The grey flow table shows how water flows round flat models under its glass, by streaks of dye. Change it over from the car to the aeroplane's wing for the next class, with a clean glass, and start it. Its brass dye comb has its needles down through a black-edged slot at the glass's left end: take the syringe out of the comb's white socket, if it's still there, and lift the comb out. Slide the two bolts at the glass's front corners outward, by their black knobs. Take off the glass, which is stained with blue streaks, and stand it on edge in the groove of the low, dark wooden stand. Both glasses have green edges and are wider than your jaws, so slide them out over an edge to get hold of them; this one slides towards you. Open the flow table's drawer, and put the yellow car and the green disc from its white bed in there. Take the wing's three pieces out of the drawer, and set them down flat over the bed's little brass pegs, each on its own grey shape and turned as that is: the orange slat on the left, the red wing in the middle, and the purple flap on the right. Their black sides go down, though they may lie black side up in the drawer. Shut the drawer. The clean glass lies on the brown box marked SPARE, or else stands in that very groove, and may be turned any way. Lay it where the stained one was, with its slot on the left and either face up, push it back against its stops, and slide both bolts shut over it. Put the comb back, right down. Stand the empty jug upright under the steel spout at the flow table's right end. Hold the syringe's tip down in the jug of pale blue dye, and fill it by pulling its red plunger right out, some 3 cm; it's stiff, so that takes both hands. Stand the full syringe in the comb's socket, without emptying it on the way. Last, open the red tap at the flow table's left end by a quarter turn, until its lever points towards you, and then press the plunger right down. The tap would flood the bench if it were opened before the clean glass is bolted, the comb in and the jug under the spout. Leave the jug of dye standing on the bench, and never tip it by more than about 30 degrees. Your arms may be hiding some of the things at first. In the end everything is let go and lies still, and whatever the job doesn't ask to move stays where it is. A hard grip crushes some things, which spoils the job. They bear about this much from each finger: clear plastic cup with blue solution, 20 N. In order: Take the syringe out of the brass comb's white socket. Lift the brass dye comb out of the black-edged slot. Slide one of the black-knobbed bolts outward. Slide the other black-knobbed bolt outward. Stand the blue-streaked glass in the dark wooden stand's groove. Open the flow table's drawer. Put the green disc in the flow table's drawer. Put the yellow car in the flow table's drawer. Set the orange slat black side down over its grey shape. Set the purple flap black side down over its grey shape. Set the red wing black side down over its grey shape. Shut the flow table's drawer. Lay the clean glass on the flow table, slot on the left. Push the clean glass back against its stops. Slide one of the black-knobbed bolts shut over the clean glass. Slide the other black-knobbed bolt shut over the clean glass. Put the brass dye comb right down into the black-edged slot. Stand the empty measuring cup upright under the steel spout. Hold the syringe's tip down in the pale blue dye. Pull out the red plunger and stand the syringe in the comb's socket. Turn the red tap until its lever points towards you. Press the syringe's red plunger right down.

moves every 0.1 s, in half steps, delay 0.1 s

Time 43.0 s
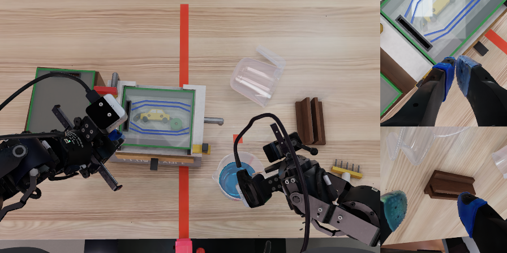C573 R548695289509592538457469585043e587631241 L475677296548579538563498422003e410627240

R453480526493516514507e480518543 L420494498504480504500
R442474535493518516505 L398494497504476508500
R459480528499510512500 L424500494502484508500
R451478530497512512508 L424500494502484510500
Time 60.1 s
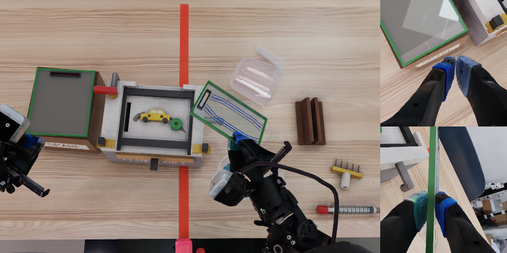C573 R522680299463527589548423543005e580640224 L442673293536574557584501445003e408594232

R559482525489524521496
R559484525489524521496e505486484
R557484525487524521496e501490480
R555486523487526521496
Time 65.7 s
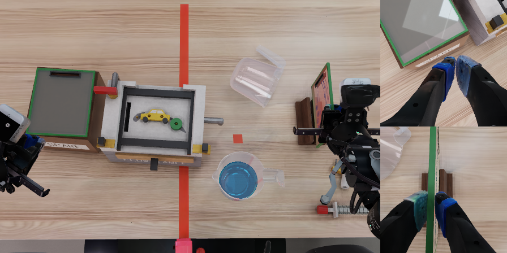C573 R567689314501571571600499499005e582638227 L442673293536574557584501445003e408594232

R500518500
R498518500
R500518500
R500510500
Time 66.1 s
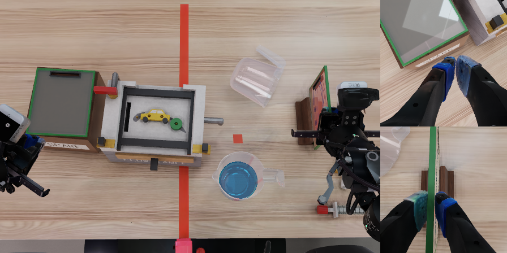C573 R567693314501571571600499499005e581639227 L442673293536574557584501445003e408594232

R500510500
R500512500
R500516500
R500514498
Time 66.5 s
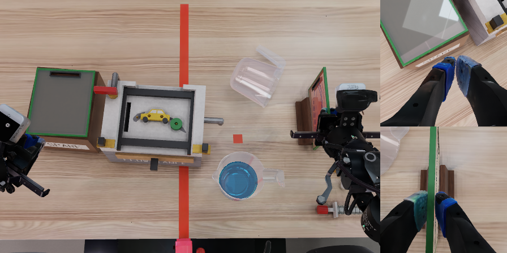C573 R567695314501570571600499499005e580641227 L442673293536574557584501445003e408594232

R500508500
hold
hold
hold
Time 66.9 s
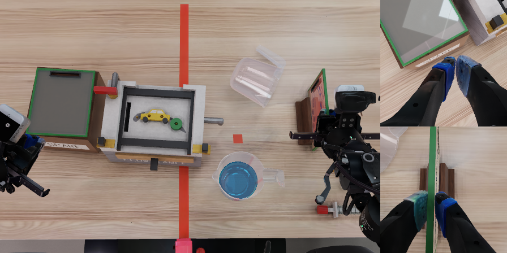C573 R567696314501570571600499499005e580641227 L442673293536574557584501445003e408594232

hold
R500500498498500500520 L518510497496494494500
R500500498498500500520 L534522494493488486500
R499486482498500500519 L557534487491486476505
R500472466498500500506 L567542481489482473505
R502478468 L553532483491488478500
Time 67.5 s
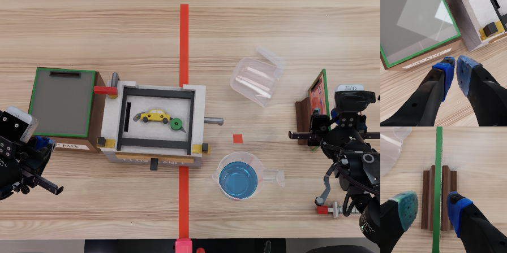C573 R566694313500570572600500500026e580640226 L447677293536573558588493453004e407600232

R504484468 L555532483491488476500
R502480466 L559538485491482476500
R503484474 L553532485491488478500
R503498484 L555530485491488476513
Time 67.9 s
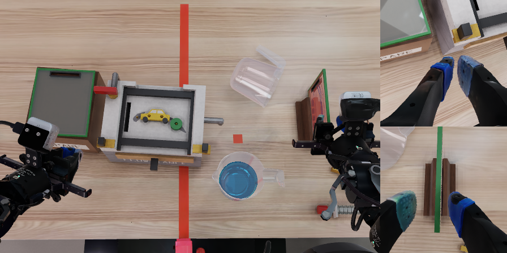C573 R566689308500570572600500500028e583635222 L457683290540571558591478463005e407610233

R504504492 L557534487491482474513
R502502494 L549532484491486480507
R502502496 L553532485491486478508
R502502496 L554534489491484478508
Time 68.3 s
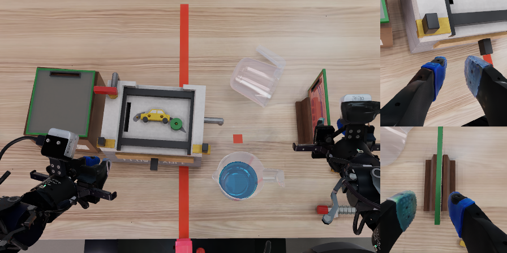C573 R566689307500570571600499500028e583634221 L466689288544568559590464473019e408621234

R502502498 L549532486491486480505
L543526486493488482506e523554475
L535524488493488484505e525550471
L533524486491490484500
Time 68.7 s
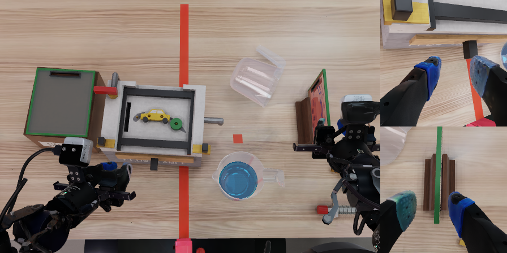C573 R566689307501571571600499500028e583634221 L474694287546565561587453483028e412631232

L527522487493492488500
L522514495496494492500
L514508495498496494500
L512506497498496494500e515520477
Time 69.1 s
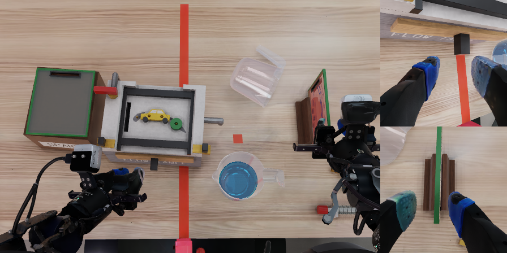C573 R566689307501571571600499500028e583634221 L478697286548564560584447489029e415636229

L512510495498496496500e519522473
L516512493496494494500
L516512491496494492500
L514508495498496494500
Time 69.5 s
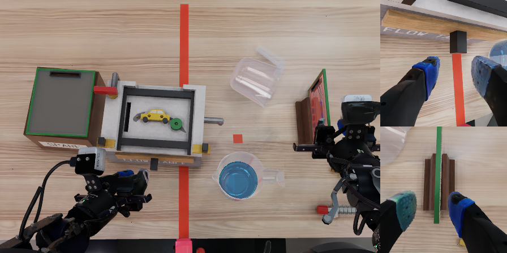C573 R566689307501571571600499500028e583634221 L480698285548563561583445492029e417639226

L508506498
Le509508488
Le507506488
hold
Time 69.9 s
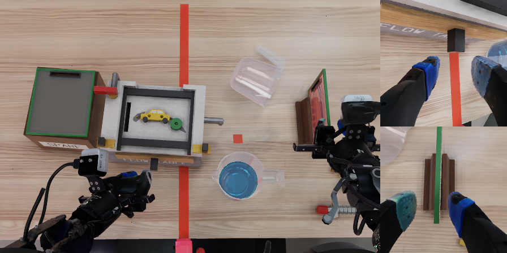C573 R566689307501571571600499500028e583634221 L482699285548562561582443493029e419641225

L502502496
hold
hold
L508510508
L513516515
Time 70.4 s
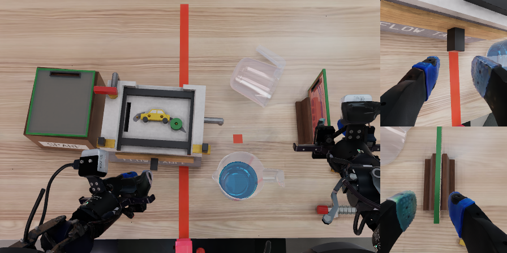C573 R566689307501571571600499500028e583634221 L482700285548563561582443494029e420642224

L517514521
L515508517
L513506513e522520493
L511508512e521518489
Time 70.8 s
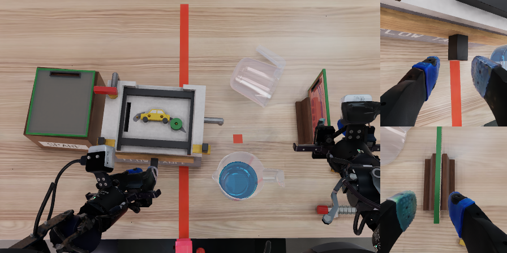C573 R566689307501571571600499500028e583634221 L484703287548563561582443494029e423645225

L509508512
L510510506
L508508510502498500500
L509504512
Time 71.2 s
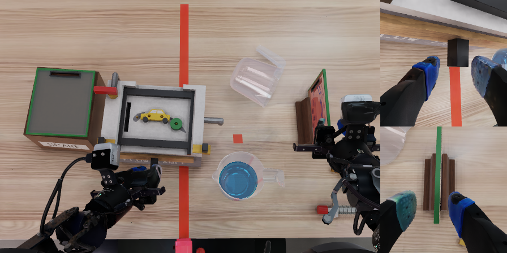C573 R566689307501571571600499500028e583634221 L486705288548563561582443494029e425648224

L506502508502500500492
L502496506502500500492
L500498504500500500484
L500498502500500500486
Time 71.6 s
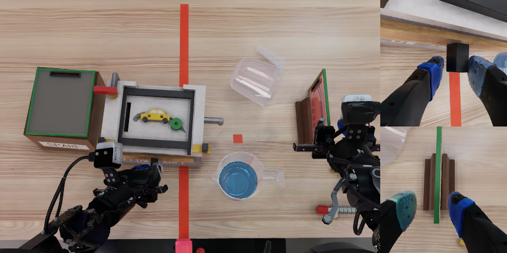C573 R566689307501571571600499500028e583634221 L487705289548563561582443494020e427649224

L500496504502500500488
L500498502502500500492
L500498502500500500492
L500498502500500500492
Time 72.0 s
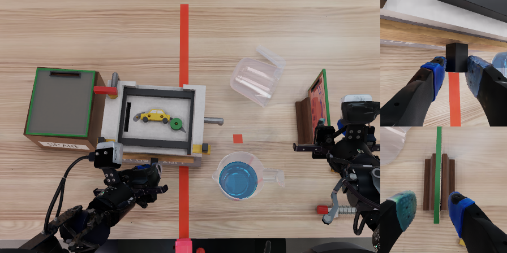C573 R566689307501571571600499500028e583634221 L487705289548563561582443494018e427649224

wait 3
L499500474
L495500444
L496500420
L494502418
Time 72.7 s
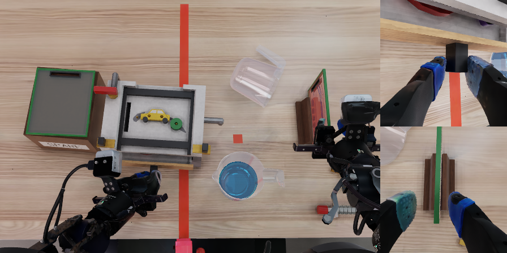C573 R566689307501571571600499500028e583634221 L487705284548562562582443494018e426647222

L494502424
L498502452
L498502460
L498502460
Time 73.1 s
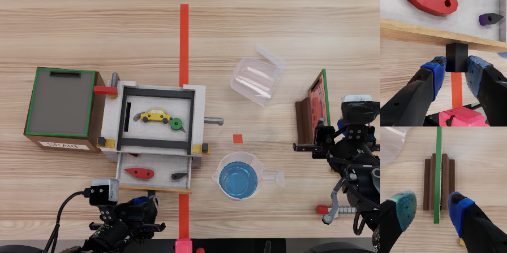C573 R566689307501571571600499500028e583634221 L486705274548562562582443494018e424643216

L496502456
L496502462
L496502468
L497502478
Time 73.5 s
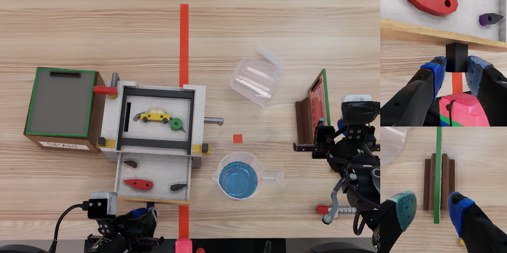C573 R566689307501571571600499500028e583634221 L486705269548562562582443494018e423642214

L497502480
L497502478
L497502474
L497502474
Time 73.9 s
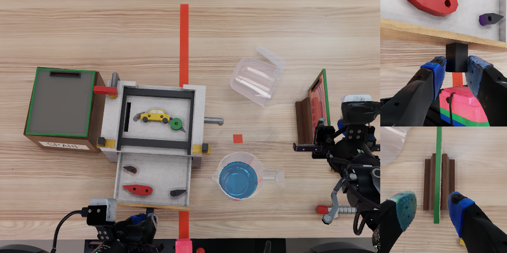C573 R566689307501571571600499500028e583634221 L485705266548562562582443494018e423641213

L499502480
L499502486
L500500490
L500500492
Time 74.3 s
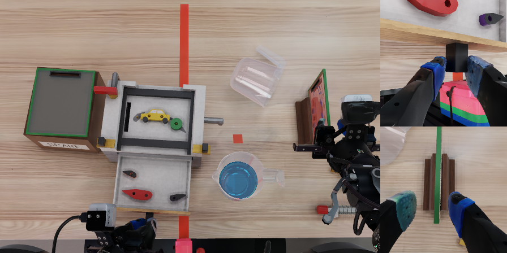C573 R566689307501571571600499500028e583634221 L485705264548562562582443494018e422640212

L500500492
L500502492
L500502492
L500500494
L502500494
L502502494
L502502494
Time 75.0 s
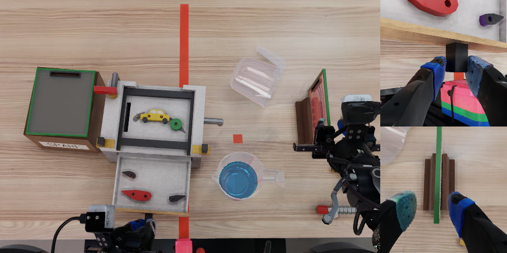C573 R566689307501571571600499500028e583634221 L485705263547562562582444494018e422640212

L502502496
L502502496
L502500496
L502500496
L502500496
L502500496
hold
L502500496498500498514
L502502496498500498513
L502502500500500500510
L498500508
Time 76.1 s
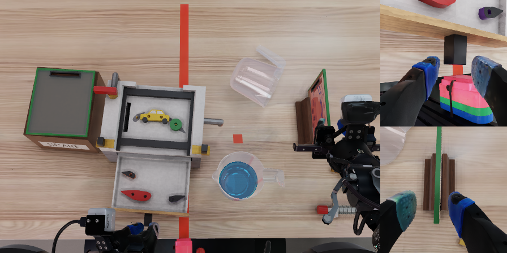C573 R566689307501571571600499500028e583634221 L485706262548563561582443495030e422639212

L498498508
L498498506
L500498506
L494482498
L488464491
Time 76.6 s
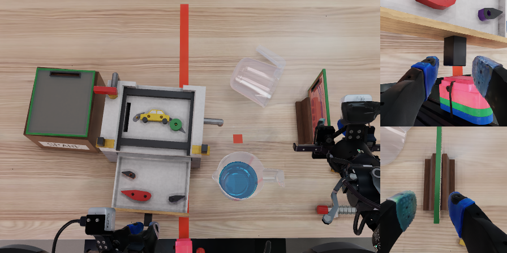C573 R566689307501571571600499500028e583634221 L485705262548562562582443494030e422639212

L485458487502502502500
L485460489
L480460503506506508500
L477456515510510510500
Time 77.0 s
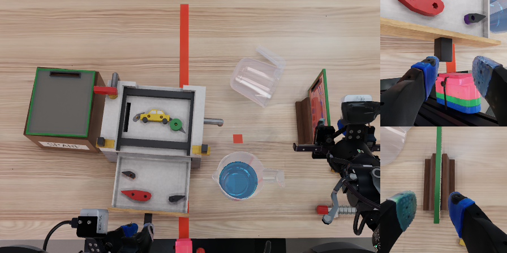C573 R566689307501571571600499500028e583634221 L483698261548562562582444492031e418633213

L474458539517514513515
L477466553519516517515
L482474549517512513509
L490484547515510511540
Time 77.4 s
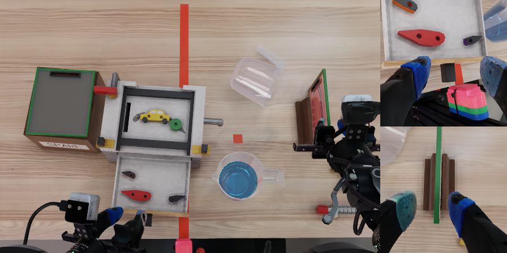C573 R566689307501571571600499500028e583634221 L479691268548560564586452480044e413629217

L494496542511508512540
L494498542510506510528
L496498536508506508509
L495500528506504506500
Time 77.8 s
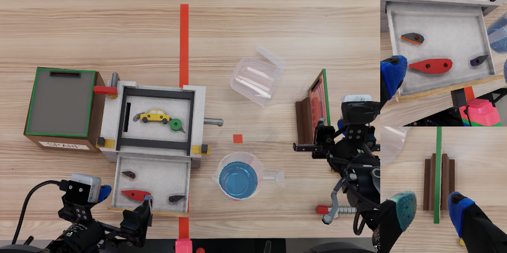C573 R566689307501571571600499500028e583634221 L478690275548559565587460472085e413629220

L497498524506502504500
L499500516504502504500
L501500516506504504500
L501500516506504504500
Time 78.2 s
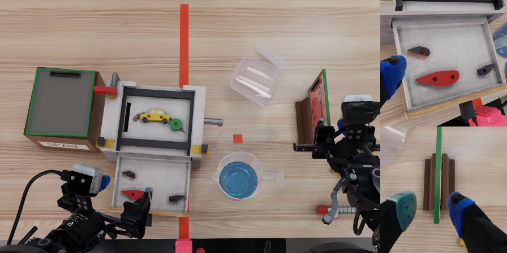C573 R566689307501571571600499500028e583634221 L477690279548558566588463469085e413631221

L503500516506504506500
L503500514504504504500
L502500508
hold
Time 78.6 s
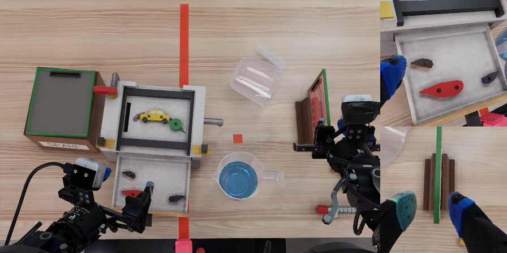C573 R566689307501571571600499500028e583634221 L477689282548557567588467466085e414632222

hold
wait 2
R478490499496492498500
R456482498494484494500
R434476503492472492500
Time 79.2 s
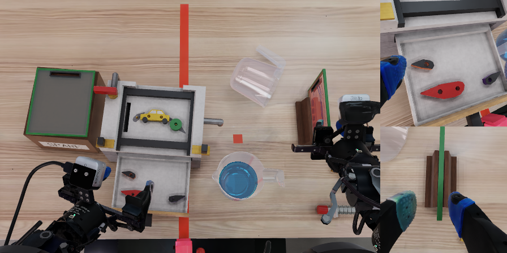C573 R564688306500573569600498502028e584634222 L477689282548557567588467466085e414632222

R426480506490466490500
R450484508494476494500
R450486510496476494500
R440492507490470490500
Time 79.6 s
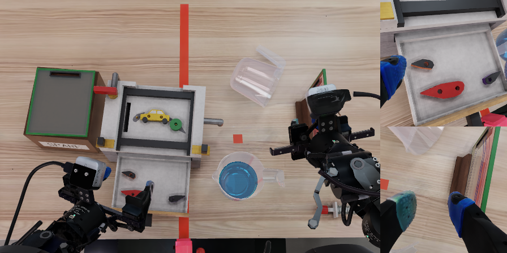C573 R553686306492578563598494520028e585634228 L477689282548557567588467466085e414632222

R424492508490464490500
R422488512492464492500
R420490512490462494500
R420492512490462494500
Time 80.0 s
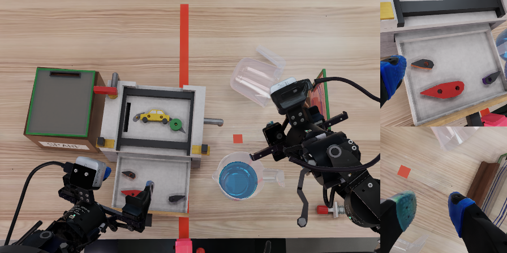C573 R541686305485585551590490543028e582638236 L477689282548557567588467466085e414632222

R425492514492464492505
R424492512490464492505
R422488510490464492500
R420488510490464494500
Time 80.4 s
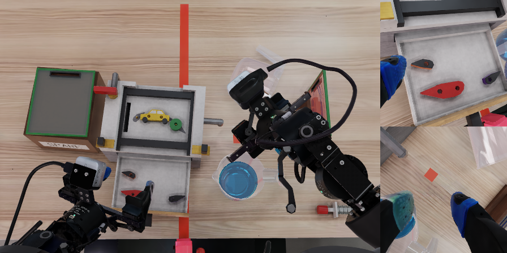C573 R528686306480590538576490565032e576643247 L477689282548557567588467466085e414632222

R418486510490464494500
R420486508490464492500
R418486506490462492500e454484578
R420486504490462494500e456472580
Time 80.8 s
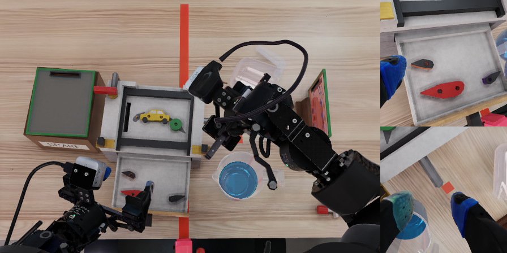C573 R514685306478595524557493582032e567646259 L477689282548557567588467465085e414632222

R452486508496476494500
R458488510496480494500
R458494502492476494500
R458494500494480496500e476472541
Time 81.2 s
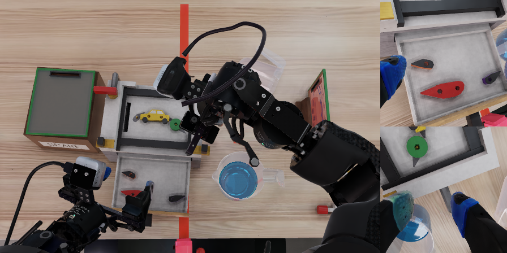C573 R506684307479596516544495590032e561642269 L477689282548557567588467465085e414632222

R468494502496486498500e488466537
R480496507500488496500
R482504509500492498500
R482512501498494500500
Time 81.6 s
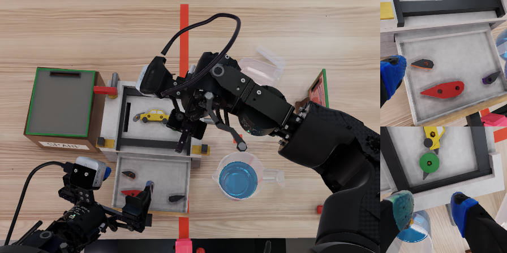C573 R500684307480598509534498594032e557638275 L477689282548557567588467465085e414632222

R488510499e497484512
R492510498e501484512
R498510504
R500514506
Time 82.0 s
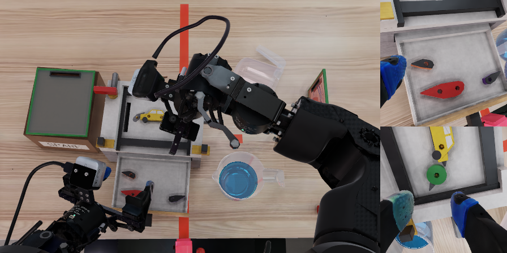C573 R497686306479598507531500595032e556636277 L477689282548557567588467465085e414632222

R498516504
R498514500
R496510496
R496504496
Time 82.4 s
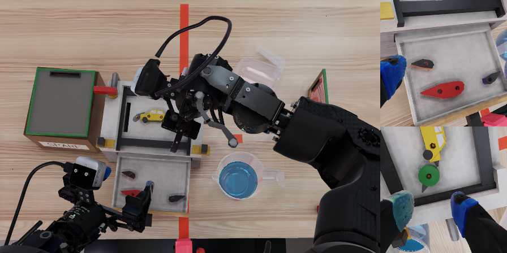C573 R498688308480598508533499594032e556637277 L477689282548557567588467465085e414632222

R496502498
R496502498
R496502498
hold
hold
